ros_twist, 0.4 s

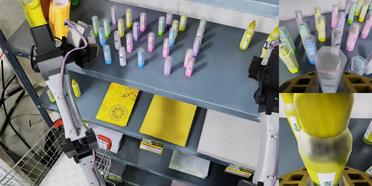R 453 -225 449, 93 -5 -37, -5 -100 0, 28. L 381 332 464, 83 -43 -36, -45 -89 2, 23. Camera -223 32 1124, 56 13 -82, 23 -97 0

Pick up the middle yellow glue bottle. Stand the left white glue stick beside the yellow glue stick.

right_twist: {linear: {x: 0.000, y: 0.001, z: 0.000}, angular: {x: 0.00, y: 0.00, z: 0.00}}
right_gripper: {position: 0.018}
left_twist: {linear: {x: 0.000, y: 0.000, z: -0.002}, angular: {x: -0.01, y: 0.01, z: 0.00}}
left_gripper: {position: 0.013}
